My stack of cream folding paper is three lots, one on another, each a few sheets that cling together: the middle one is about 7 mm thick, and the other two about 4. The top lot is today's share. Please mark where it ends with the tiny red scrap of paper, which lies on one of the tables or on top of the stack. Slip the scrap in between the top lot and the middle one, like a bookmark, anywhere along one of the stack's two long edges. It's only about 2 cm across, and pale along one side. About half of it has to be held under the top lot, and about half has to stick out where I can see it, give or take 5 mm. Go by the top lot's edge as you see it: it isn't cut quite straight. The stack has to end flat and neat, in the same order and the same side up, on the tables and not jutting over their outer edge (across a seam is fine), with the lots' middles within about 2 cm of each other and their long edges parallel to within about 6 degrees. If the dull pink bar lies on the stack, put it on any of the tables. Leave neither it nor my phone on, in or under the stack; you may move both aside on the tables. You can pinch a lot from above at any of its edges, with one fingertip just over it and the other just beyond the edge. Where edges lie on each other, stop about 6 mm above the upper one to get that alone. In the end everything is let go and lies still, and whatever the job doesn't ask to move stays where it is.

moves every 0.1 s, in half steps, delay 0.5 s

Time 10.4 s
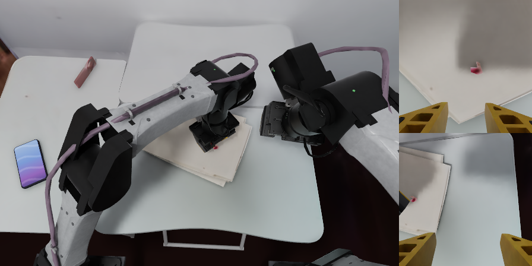C561 R548623318507591541599499484055 L512656326503600503577496563031

R500496502 L499512510498494502500
L499512510
L499512510
L497510506
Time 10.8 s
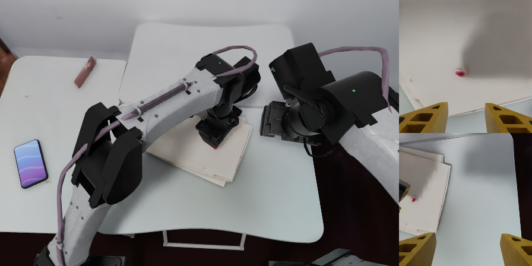C561 R548623318507591541599499484055 L514656330504600503560495580031

L498506504
hold
hold
hold
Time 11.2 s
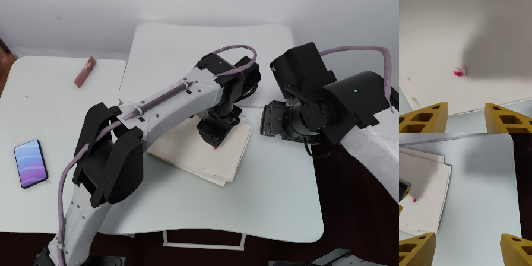C561 R548622318507590542599500484055 L514657330503600503558495581031

hold
hold
L498518498
L495534493498500502500
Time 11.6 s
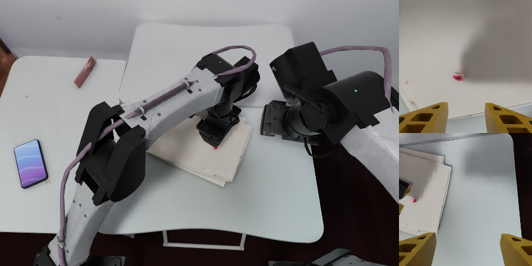C561 R548622319507590542599500484055 L514658331503600503558496582031

L491550489493500505500
L485556484491500509500
L489554487493502507500
L489554487493502507500
L491544487493502505500
L491540487495502506500
L491532489
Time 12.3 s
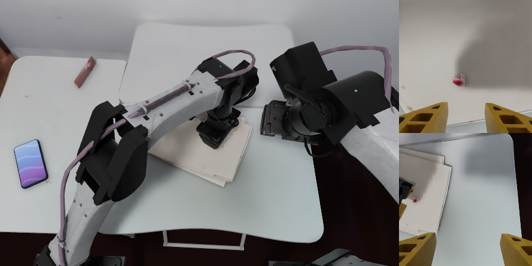C561 R548622319507590542599500484055 L514661331502600502558497582031

L493528489
L493522489
L493520489
L493518489
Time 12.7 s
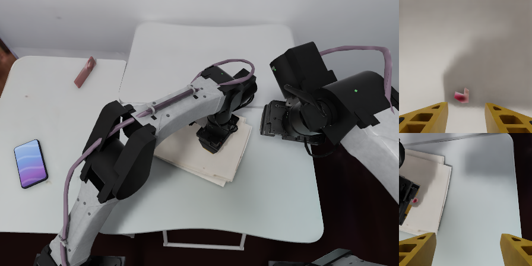C561 R548622319507590542599500484055 L513667330500600500558500582031

L495516489
L495516489
L495516489
L495512491
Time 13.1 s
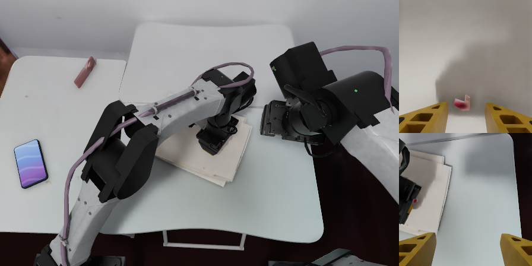C561 R548622319507590542599500484055 L513669330500600499558501582031

L497506494
L498502498
hold
hold
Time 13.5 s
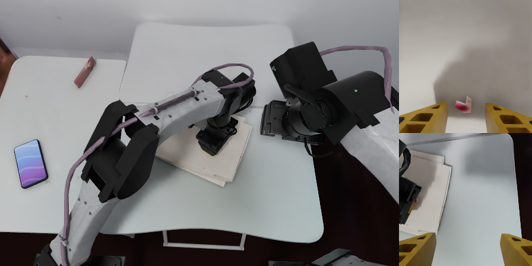C561 R548622319507590542599500484055 L513670330499600499558501582031

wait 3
L498502498500500500495
L498500498500500500495
L498502496498500500490
L498500496498500500490
L498500498500500500490
L498500498500500500490
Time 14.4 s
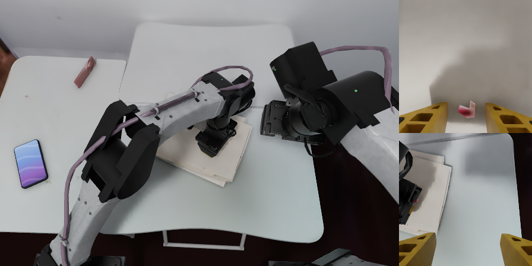C561 R548622319507590542599500484055 L512671329499600499558502582030

L498500498500500502492
L498500498500500500493
L498500500500500500495
L498500500500500500495
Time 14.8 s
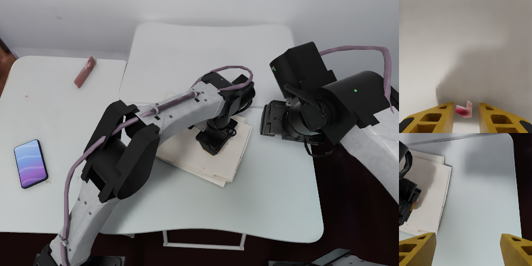C561 R548622319507590542599500484055 L513671330499600499558501582018

R498504500 L500490500500500500505
R494506499500502500500 L502482502502500498500
R492512499500504500500 L506468505505500494500
R488518499498506500500 L507456507507500493500
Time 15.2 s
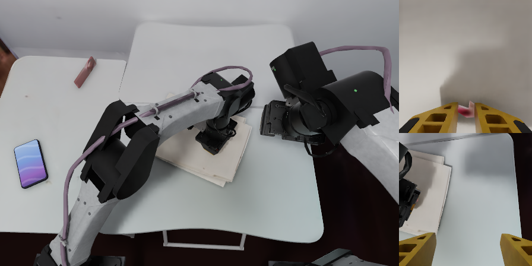C561 R548622319507590542599500484055 L512671330500600499558501582013

R486524497498508498500 L506446505507500493500
R488530495496510498500 L506436505509500493500
R488534495496510496500 L502424502511510491500
R489540493496512496500 L500414498513520489500
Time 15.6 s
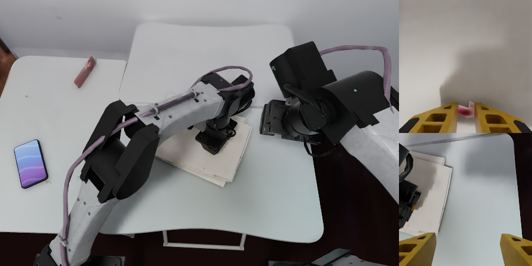C561 R547622319507590543599500484055 L512671330500600499558501582013

R487546491494512495500 L487418485513542491500
R489550489494512495500 L479428472513558493500
R489552489494512495500 L470448459515576495500
R487554489495514493500 L468460455517588496500
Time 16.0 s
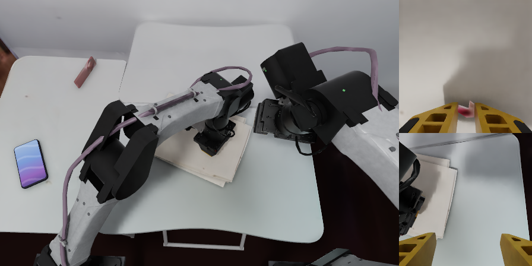C561 R544623320506590544598502482055 L511670328497600497558504581013

R487554489493514493500 L469468451520598498500
R489552489495514493500 L468474455522604498500
R493548489495514493495 L472478461522604498500
R493546487495514493495 L475480467522604498500
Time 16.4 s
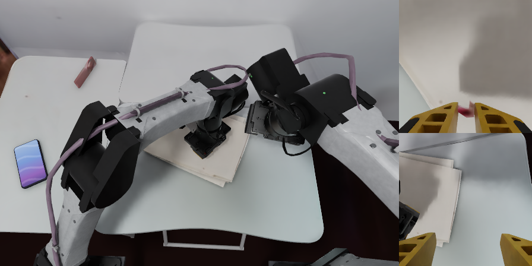C561 R541627321507590544598502479055 L505664322497600497572505569013

R495546487495514493500 L482482476522596496500
R495546487497512494500 L486482480523592494500
R497544488497512494500 L493480487521574494500
R497542486495512493500 L497478492519560494500
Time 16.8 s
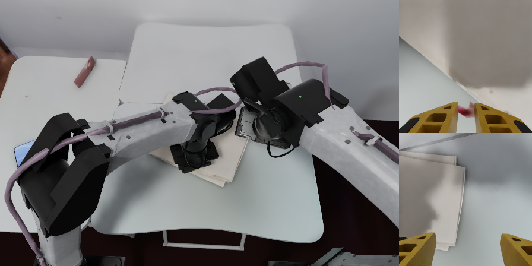C561 R537632322510590543597502474054 L497665311497600500595503530013

R499540486495512493500 L504478500517538494500
R499538488497512494500 L508476505517522494500
R501534488497510494500 L515474512515512493500
R503532486497510492500 L518472516515506491500
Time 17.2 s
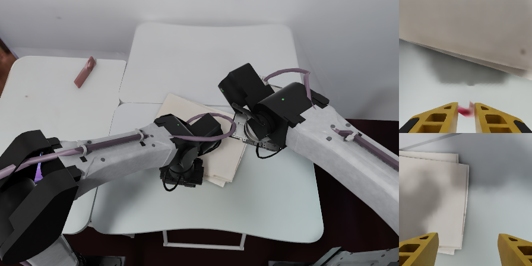C561 R534635322511590542595502470051 L491667304499600504599501489013

R505532486497508492500 L520470520515504491500
R503530486497506494500 L520470520515504491500
R505526486497506494500 L520468520515504491500
R507526487495504493500 L520468520515502491500
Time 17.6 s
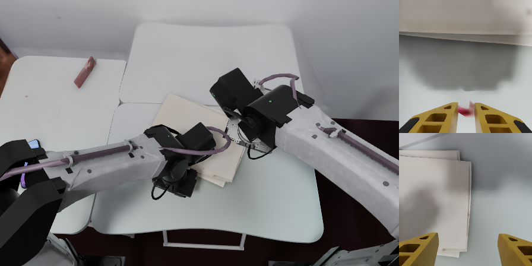C561 R532639322513590541594502466051 L488669300501600506594501466013

R509526487495504491500 L516474518511502493500
R509522487497502492500 L513482513509500495500
R509520487497502494500 L513488511504500496500
R509518487497502494500 L511488509
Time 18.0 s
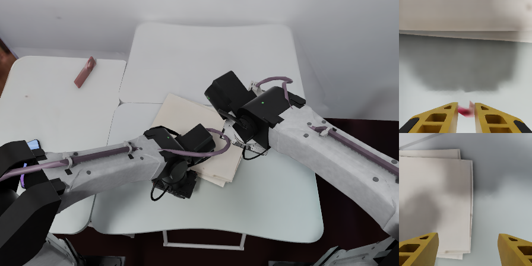C561 R530640323514590541593502463051 L488669300501600507593502464013

R510518485497502494500 L509492507
R509516487499502494500 L504496502
R507510491
R504504496
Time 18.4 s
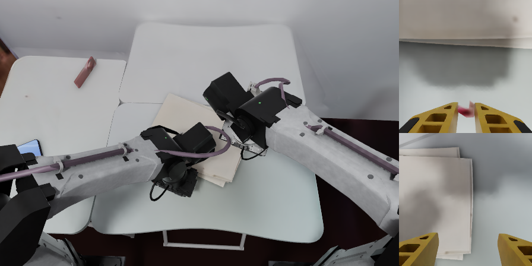C561 R530641323515590540593501463051 L489666301503599511593501464013

hold
hold
hold
hold
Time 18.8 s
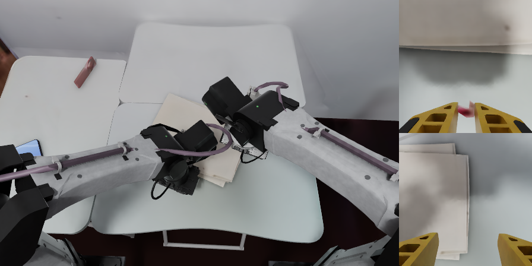C561 R531643321518590539593498462051 L490665302504599512593500463013

hold
R503514510494500503495
R508530523489500505495
R511556533481500508490
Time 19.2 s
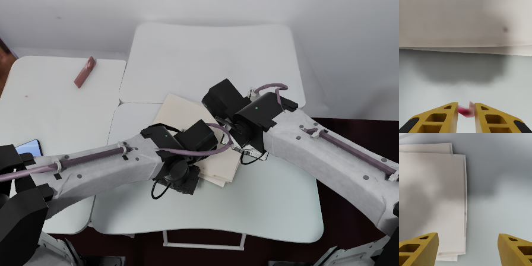C561 R531644321519590539592498462051 L490665302504599512593500463013

R516574540475498510490
R512578537471496511490
R507572533471494513490
R499560530472494515490
R490546535478494520490
R486534535484494518492
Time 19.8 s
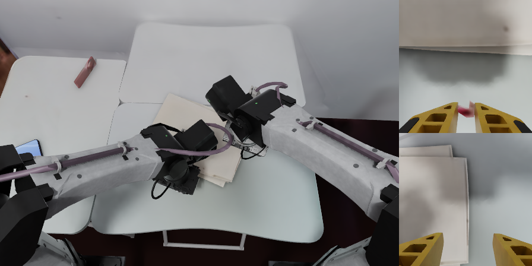C561 R533649325517592536591498460040 L490665302504599512593500463013

R487530529486494517495
R486524523490496515500
R488518521497496512500
R488510521501498510500
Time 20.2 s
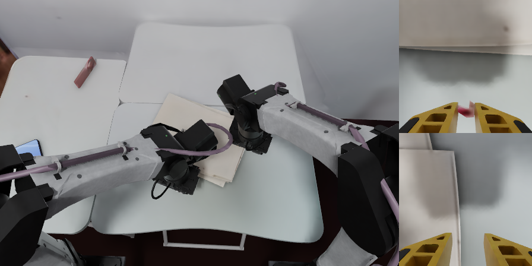C561 R536662328516597520591494459025 L490665302504599512593500463013

R492506515499498508500
R495506510497498506500
R497504510497498506500
R497502510497498506500
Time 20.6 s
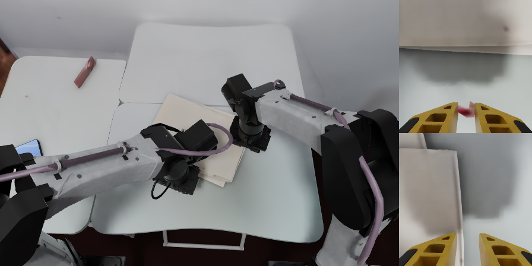C561 R536669330511599512592495461018 L490665302504599512593500463013

R497502510497498506500
R497502510497498506500
R497500510
R493494511
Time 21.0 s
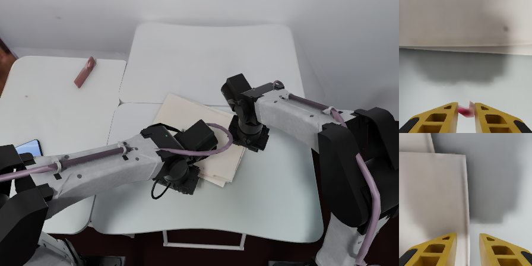C561 R535670331509599513592496461018 L490665302504599512593500463013

R493492509
R495496506
hold
hold
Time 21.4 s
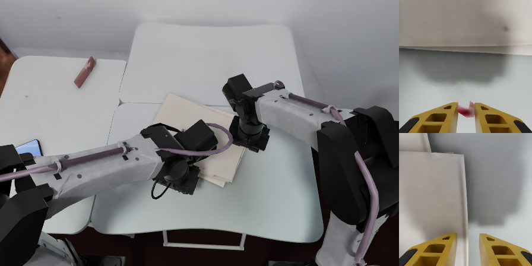C561 R536671331508599512592497461018 L490665302504599512593500463013

hold
R502500500500502500495
R502500500500502500495
R502500500500502500492
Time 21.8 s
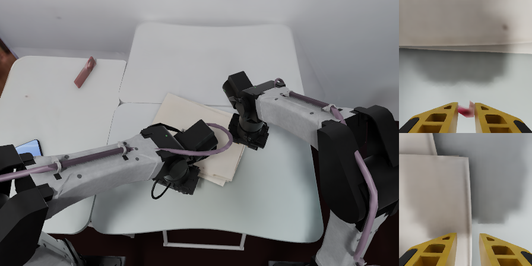C561 R535670332507599512592499462018 L490665302504599512593500463013

R500500500500500500493
R500500500500500500495
R500500500500500500495
R500500500500500500495
